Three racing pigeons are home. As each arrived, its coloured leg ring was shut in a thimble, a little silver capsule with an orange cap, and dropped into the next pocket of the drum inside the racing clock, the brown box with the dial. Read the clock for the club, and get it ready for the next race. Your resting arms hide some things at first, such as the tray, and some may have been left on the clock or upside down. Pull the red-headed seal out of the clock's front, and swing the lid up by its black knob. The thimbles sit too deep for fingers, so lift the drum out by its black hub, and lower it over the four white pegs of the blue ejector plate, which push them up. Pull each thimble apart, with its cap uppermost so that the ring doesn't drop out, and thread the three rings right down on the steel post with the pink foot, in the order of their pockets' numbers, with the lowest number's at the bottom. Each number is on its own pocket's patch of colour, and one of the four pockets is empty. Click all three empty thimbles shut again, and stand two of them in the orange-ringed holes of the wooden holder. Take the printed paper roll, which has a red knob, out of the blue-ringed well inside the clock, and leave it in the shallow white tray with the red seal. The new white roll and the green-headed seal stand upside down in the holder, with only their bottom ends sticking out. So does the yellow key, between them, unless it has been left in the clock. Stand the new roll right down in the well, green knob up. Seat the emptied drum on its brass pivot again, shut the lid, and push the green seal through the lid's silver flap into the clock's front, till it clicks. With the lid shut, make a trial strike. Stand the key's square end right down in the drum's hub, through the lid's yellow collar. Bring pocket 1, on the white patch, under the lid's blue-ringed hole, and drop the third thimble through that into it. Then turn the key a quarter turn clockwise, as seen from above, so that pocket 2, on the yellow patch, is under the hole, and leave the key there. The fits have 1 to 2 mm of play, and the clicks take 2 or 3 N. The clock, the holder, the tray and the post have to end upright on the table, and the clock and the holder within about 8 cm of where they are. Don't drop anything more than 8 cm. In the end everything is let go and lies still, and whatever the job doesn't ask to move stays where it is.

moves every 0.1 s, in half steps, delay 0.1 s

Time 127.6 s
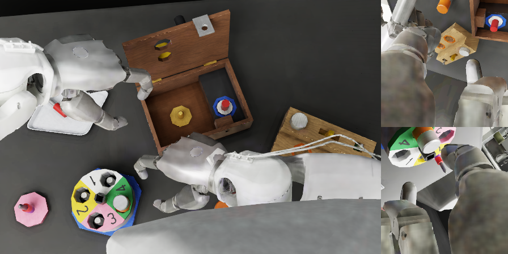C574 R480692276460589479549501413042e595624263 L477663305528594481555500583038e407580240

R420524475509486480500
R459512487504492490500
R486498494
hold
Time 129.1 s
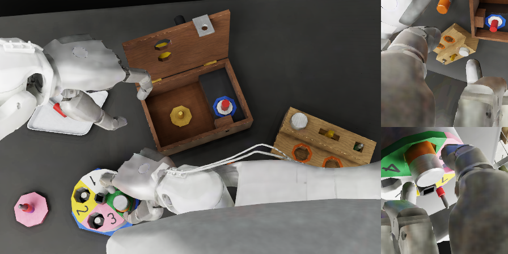C574 R470704273469593480554500416042e578630265 L477663305528594481555500583038e407580240

R499500499500500500460
R500500500500500500460
R500500500500500500477
R500500500500500500477
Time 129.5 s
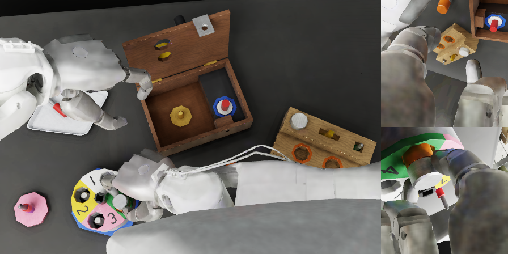C574 R470704273469593480554500416025e578629265 L477663305528594481555500583039e407581240

R500500500500500500477
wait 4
R500482500 L501502499489494489500
R500464500 L501504496478488477500
R501460501 L501508493469482469500
R500460500 L503508494462476461500
R504458504500504506490 L503510492458474460500
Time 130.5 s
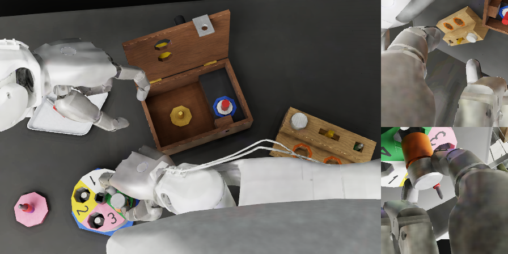C574 R470695273468593480553501416025e583627266 L478664304556575465542510590039e407587240

R511458509497506511490 L503510492458476460500
R525462520490516524490 L503510492459476459500
R535462530485524537490 L504510490459476459500
R546464533481528541490 L503510492459476459500e497558483
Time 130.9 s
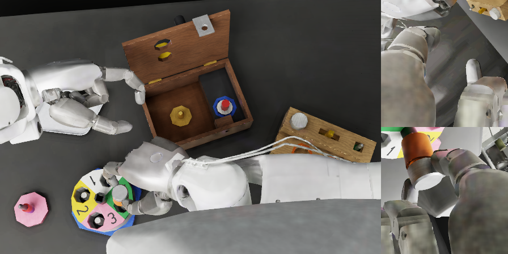C574 R475685277446581479541504409025e593627262 L478665303582541460531528591039e408597239

R548462534481530544490 L504510493459474459500e497562477
R549464536481530544490 L502512490457474459500
R548462534481530544490 L502510490457476459500
R545462534483530545490 L506508492459476459500
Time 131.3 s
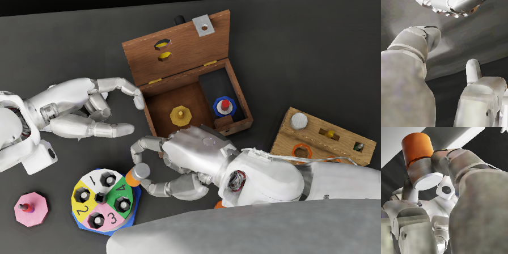C574 R484677284420558484521501402025e604629254 L478667302595505469525546585039e408606235

R546462533481530546490 L509508492459474459500
R546464533480530545490 L514506492461476460500e499548462
R546464533481530544490 L520504492462478461500e499548459
R543464533483530542490 L518502490478486480500
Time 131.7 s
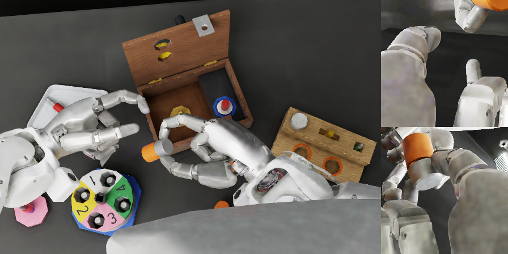C574 R494668292403525499499490400025e610633244 L481668300595469491527562574039e408614231

R542464532483528542490 L520496495494498497500
R535470524485522537490 L518492502
R527478519488518528490 L520492500e502516484
R514488509494510514490 L521492499e502520482
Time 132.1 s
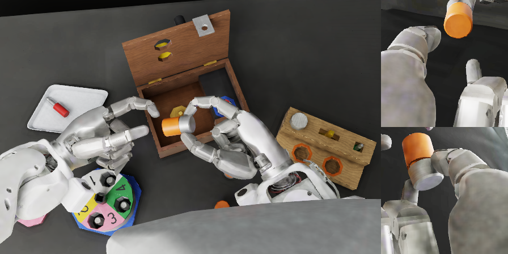C574 R502661299401498516485477404025e611637236 L487666300594467493527563573039e408617228

Re496512482 L518498496
Re496510484 L511498500
R497502497
hold
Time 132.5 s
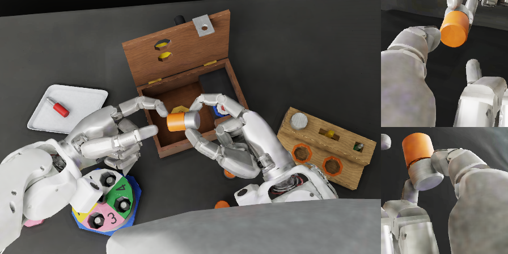C574 R502661299401497516485476404025e611639234 L488666299594467493527563573039e408618227

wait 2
L501494499499494507500
L503490497498490516500
L509488497500490514500
L520488497500494508500
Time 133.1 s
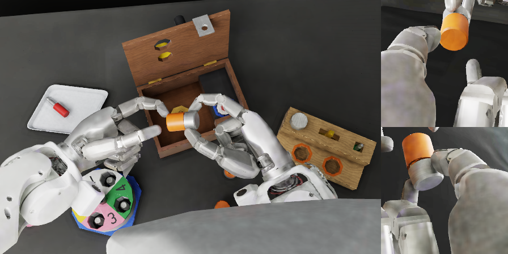C574 R502661299401497516485476404025e611639234 L490664299597475498518566573039e406616225

L528490500
L533490502e507514499
L520494500e504512496
L506502497
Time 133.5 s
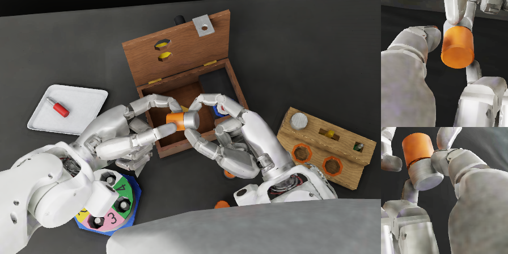C574 R502661299401497516485476404025e611639234 L495662299597476499517566573039e406616224

L500500500500500500460
L500500500500500500460
L500500500500500500478
L500500500500500500478
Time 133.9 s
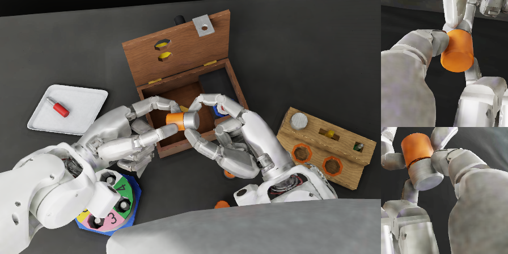C574 R502661299401497516485476404025e611639234 L496662299597476499517566573025e406617224

L500500500500500500478
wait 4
R500500500500500500521
R500500500500500500521
R500500500500500500517
hold
hold
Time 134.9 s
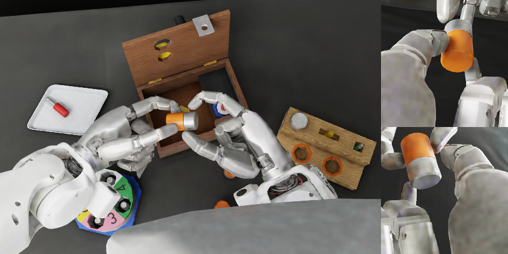C574 R502661299401497516485476404042e612639233 L496662299597476499517566573025e406617224

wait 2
R524502496
R550502491
R565504489503494492500
R571502487509486483500
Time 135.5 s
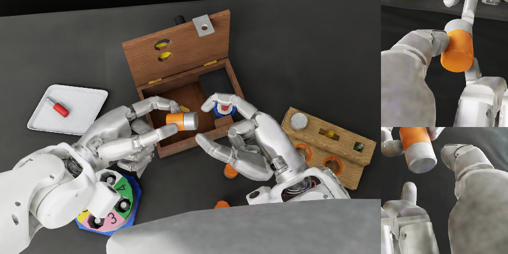C574 R512661296401500512488479403042e618633232 L496662299597476499517566573025e406616225

R552500491509486483500 L503500497513508510490
R530500496506488486500 L509498494527518519490
R518500496504492490500 L513494496535524524490
R514500497504494493500 L516496493539526529490
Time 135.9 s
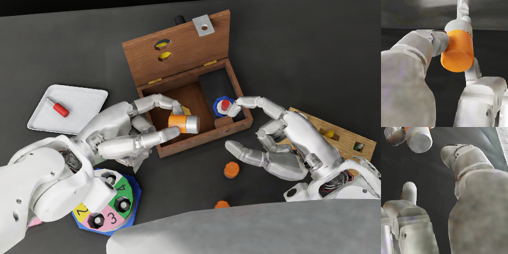C574 R518661295401508506493484402042e624627231 L497662298598491485518555582025e406615227

R513500496504494493500 L516494493542528532490
R514500497504494493500 L517494495542528532490
R514500497501494493500 L516494496542528532490e505490517
R513500496503494492500e509492492 L516494493542530532490e504488516
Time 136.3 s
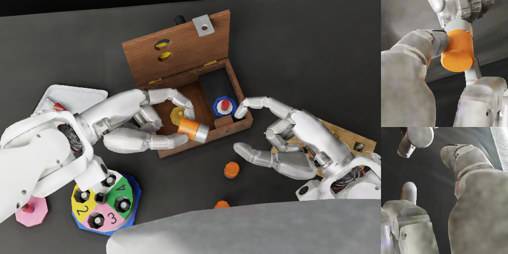C574 R522660295401514501497487401042e627623231 L501662296589527464528529592025e407611232

R511500497504494493500e507494490 L516496493542530532490
R513502496503494494500 L517494495544530530490
R514500497504494493500 L517494495544528530490
R514500497503494492500 L517494495542528532490
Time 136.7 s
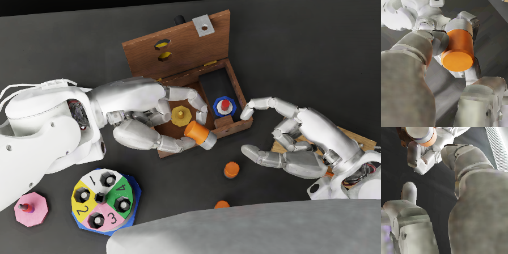C574 R524660294402520497501490401042e629621230 L504661294570560461544507589025e408606236

R513500496503492492500 L516494493543530533490
R513500499504494493500 L516494493543530533490
R509504494507490487500 L517496495542528532490
R504508487510482482500 L517496495542528532490
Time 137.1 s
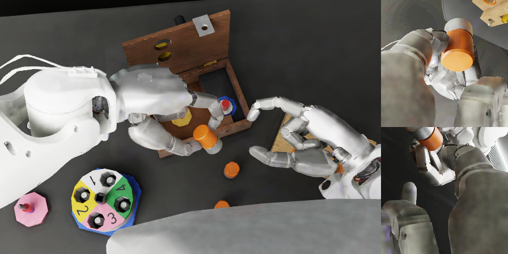C574 R526661293405528490509494401042e630618231 L508660293543586472563493577025e410601241

R496506493504490490500 L516494493542528532490
R484506498 L516494493541528530490
R480508497 L514496494535524527490
R480508497 L513496496531522523490
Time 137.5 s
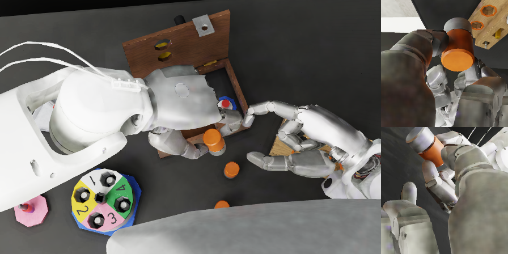C574 R524662292406531488511495401042e630618232 L510660291521597491578489562025e411596244

R480506497 L507498499517512511490
R482506498
R490504498
hold
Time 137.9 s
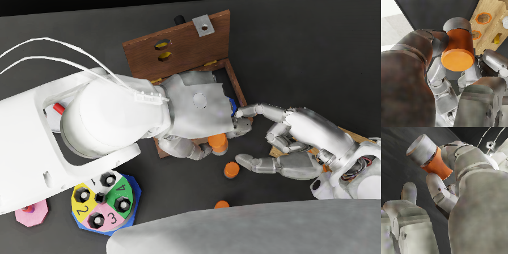C574 R520663291406531488511495401042e628621232 L511659291516599497582488557025e413595246

hold
hold
R484508498
R470516498
R466514497
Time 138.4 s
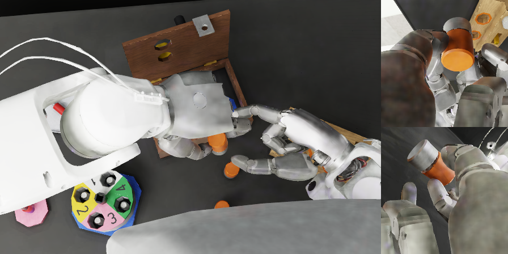C574 R517665291406531488511495401042e626623233 L511659291516599497582488557025e413595246

R468512495
R480506497
R494500500
R500500500501500499460
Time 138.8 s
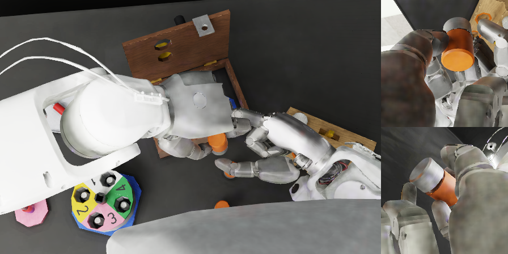C574 R513667291406531488511495401034e624626234 L511659291516599497582488557025e413595246

R500500500501500499460
R500500500500500500477
R500500500500500500477
R500500500500500500477
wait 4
L499492501
L497484500
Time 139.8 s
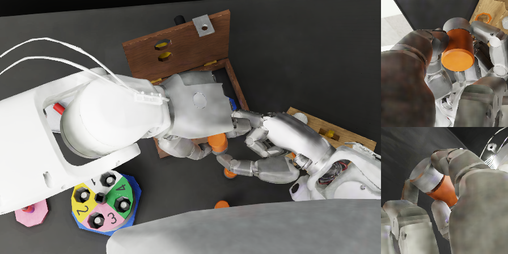C574 R513666290406531488511495401025e624626234 L511659291516599497582489557025e412594246

L496474501
L494472503
L494466503
L494462503
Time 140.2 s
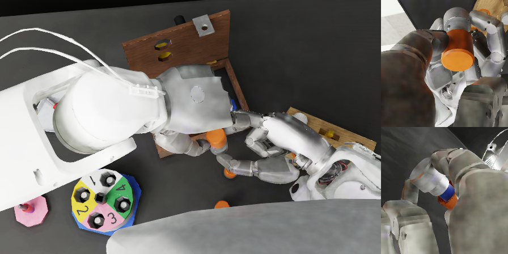C574 R513666291406531488511495401025e624626234 L510653292516599497582488557025e412592245

L497478503
L499496501
hold
hold
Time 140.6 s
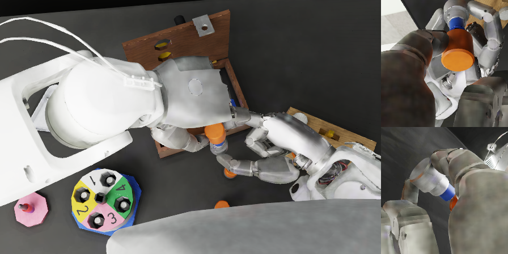C574 R513666291406531488511495401025e624626234 L510650292516599497582488557025e409590242

L480498483
L461496466
L433498448
L413498434
L424538445501492504490
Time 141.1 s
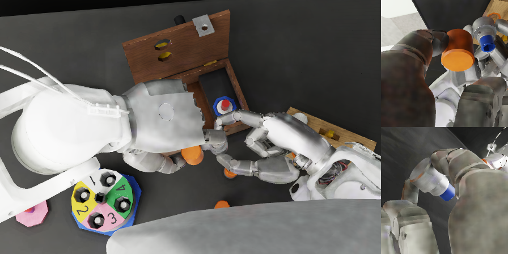C574 R513666291406531488511495401025e624626234 L495651279515599497581489557025e402591231

L442580458500486508490
L471604476498486510490
L493618496501484510490
L503624497501484510490
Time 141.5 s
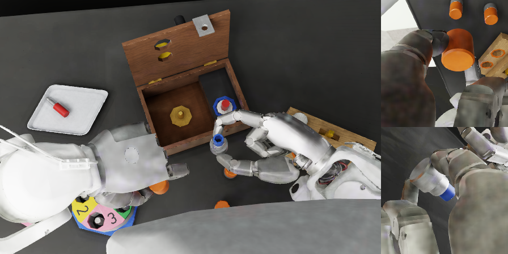C574 R513666291406531488511495401025e624626234 L489671276509600499575494565025e400595226

L503624494500486511490
L504622496500486511490
L504622496501486510490e541546547
L504616496501486510490e545544546
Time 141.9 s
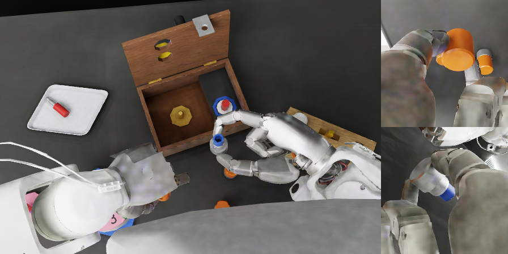C574 R513666291406531488511495401025e624626234 L489699275500600501567499574025e406605233

L506608497500486508490
L507576496499492504490
L504546496
L503534500
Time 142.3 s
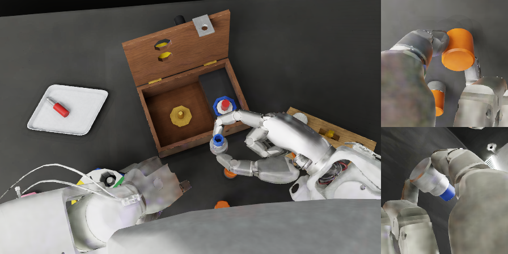C574 R513666291406531488511495401025e624626234 L489716275496600500562502578025e413613239

L501530499e521506519
L501516499e514498517
L503502503
L500502500501498501516
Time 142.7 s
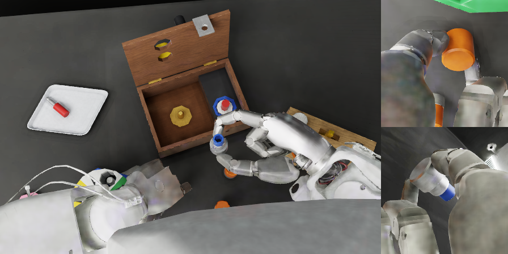C574 R513667291406531488511495401025e624626234 L490719275496600501562502578025e416614241

L500502500501498501516
L499502499499500501513
hold
hold
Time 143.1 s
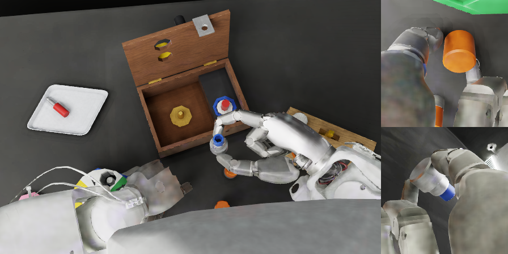C574 R513667291406531488511495401025e624626234 L490720275496600501562502578035e416614241

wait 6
L500484500
L500470500
L497460503
L497452503
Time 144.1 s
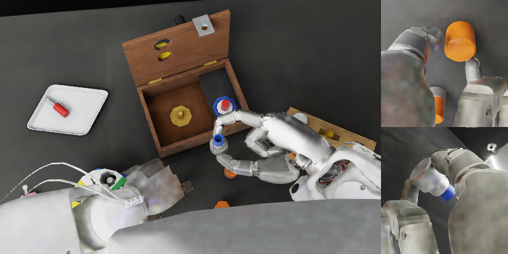C574 R513667291406531488511495401025e624626234 L490713275496600500562503578035e413610241

L497444503500504497500
L499438501499506496500e479454498
L497408503496510493500e472436491
L499378504494516491500
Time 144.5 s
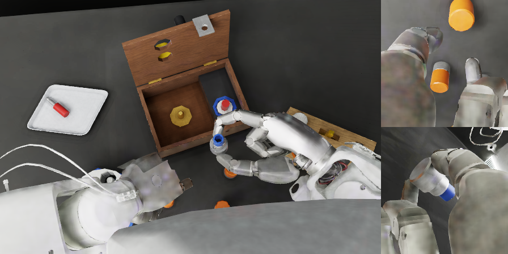C574 R513667291406531488511495401025e624626234 L490695274500600497568502573035e408600238

L494370506494516491500
L496370504493516490500
L496372504493516490495
L497372506494516489495
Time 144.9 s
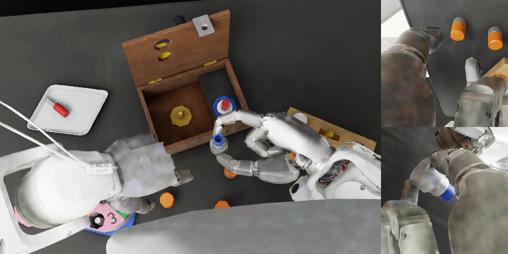C574 R513667291406531488511495401025e624626234 L490670275506599491576501565035e403588233

L521386524496516490500
L545402540494514491500
L572450556496508496500
L591494570
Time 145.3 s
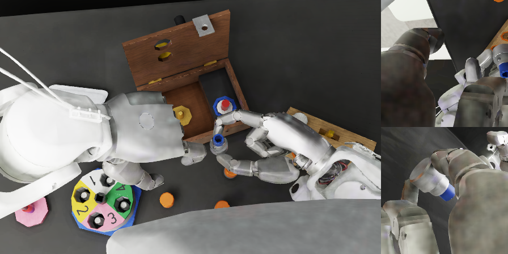C574 R513667291406531488511495401025e624626234 L499651283511598487581498558032e406582237

L580506556
L559506540
L530504519
L507500501
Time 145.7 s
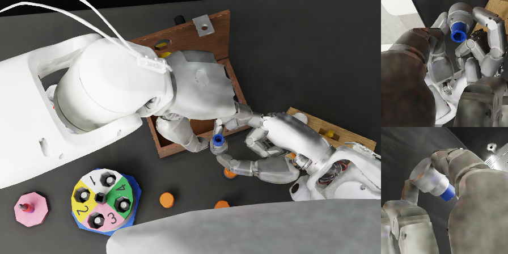C574 R513667291406531488511495401025e624626234 L511652293511599487582498557032e416583250

hold
hold
L501516496
L504532493
L504536493
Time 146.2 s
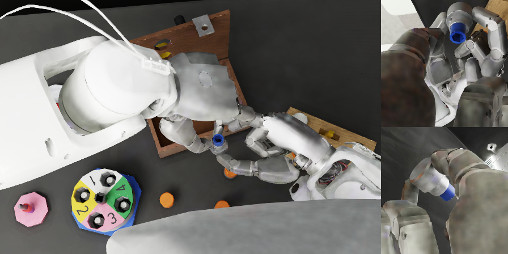C574 R513667291406531488511495401025e624626234 L512655292511598487582499558032e417584251

L504532496
L501518499
L500504500
L500500500503500500468
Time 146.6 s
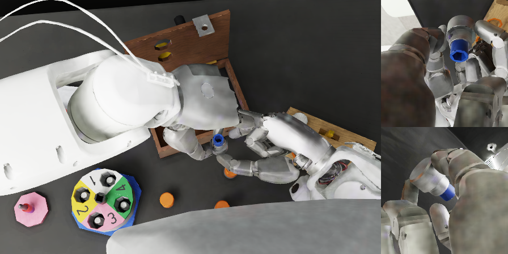C574 R513667290406531488511495401025e624626234 L512659291511598487582498557022e417586251

L500500500503500500468
L499502501501500501491
L499502501500500500491
L500500500500500500491
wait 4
L496484504
L491466506
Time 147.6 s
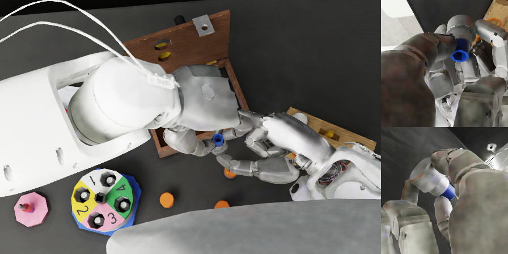C574 R513667290406531488511495401025e624626234 L512658291511599487582498557011e416585250

L463488497501496501491
L438516488503492503491
L410538482503486503491
L391550475504484504491
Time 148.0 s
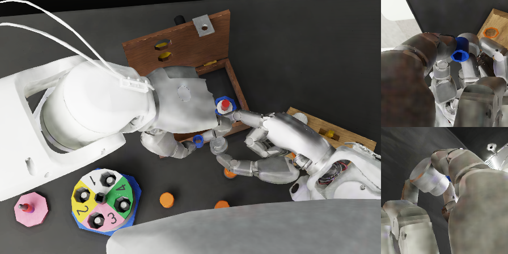C574 R513667290406531488511495401025e624626234 L499660289510599489579499562011e409585242

L384554473504484504491
L386552475503484503491
L386552472503484503491
L386554472504482504491
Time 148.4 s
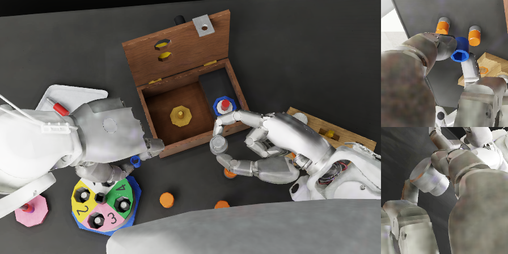C574 R513667290406531488511495401025e624626234 L471673282507600494569499572011e398587223

L386554472503482506491
L384554473503484506491
L386554472504484504491
L387554471503484503491
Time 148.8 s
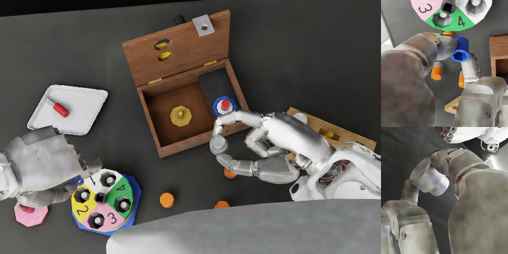C574 R513667290406531488511495401025e624626234 L449683277504600497561500579011e394588210

L387554471503484503491
L389554472504484504491
L413544476501488504491
L438536482500492503491
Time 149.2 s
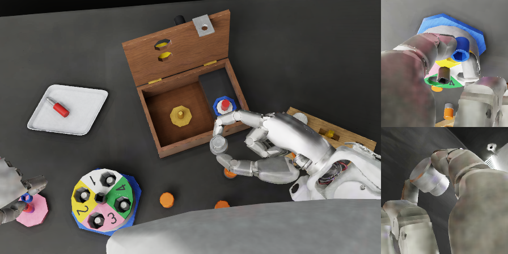C574 R513667290406531488511495401025e624626234 L426694271501600499552500586011e393590203

L469534491
L492536497
L500522500
L503506500
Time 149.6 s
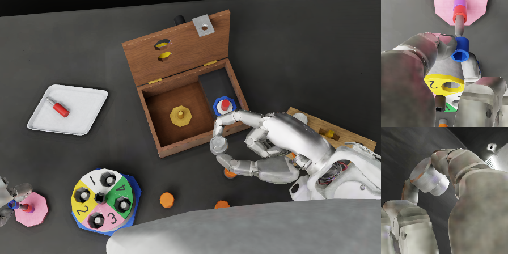C574 R513667290406531488511495401025e624626234 L422701270501600499550500586011e393591205

hold
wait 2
L501504499499500499491
L501508499494500497491
L503504500
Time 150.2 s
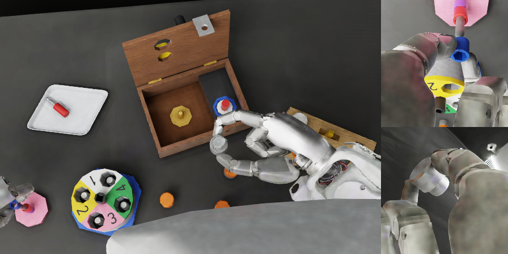C574 R513667290406531488511495401025e624626234 L422702270502600498550501587011e393591207

hold
L501504499
L501508499
L500514500
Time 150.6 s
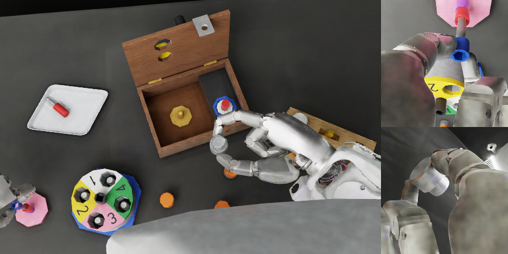C574 R513667290406531488511495401025e624626234 L422703270502600497550502586011e394592209

L500518500
L500532500
L500544500
L503526497500500500519
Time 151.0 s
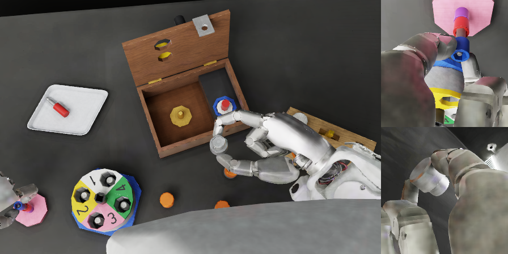C574 R513667290406531488511495401025e624626234 L422709270502600497550501587011e395594212

L503506497500500500519
L500500500500500500513
hold
hold
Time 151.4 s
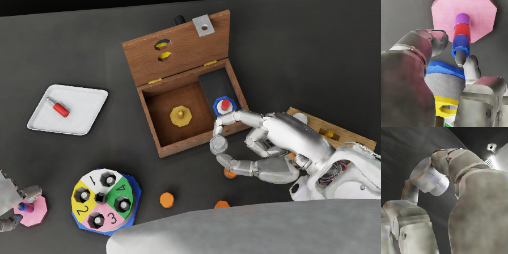C574 R513667290406531488511495401025e624626234 L422710270502600497550501587025e395594213

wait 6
L500486500
L500470500
L499460501
L499452501
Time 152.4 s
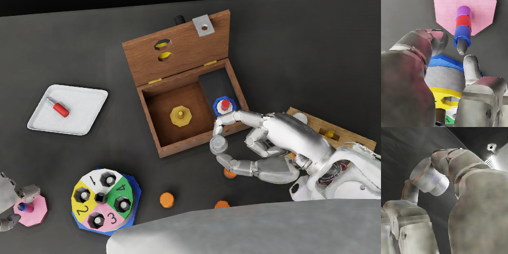C574 R513667290406531488511495401025e624626234 L423705270502600497550502586025e394593210

L507462501501502501500
L516474502
L521484502500504500500
L525490503
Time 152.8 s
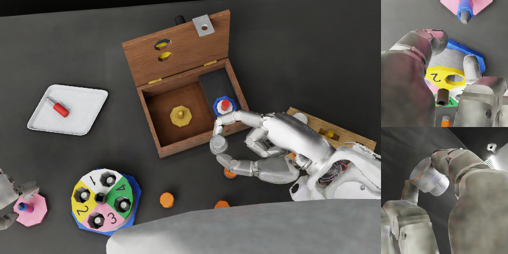C574 R513667290406531488511495401025e624626234 L426698270502600497552501586025e393590206

L566496505501504501500
L603498508501506501500
L617500508501506501507
L623500508503506500507
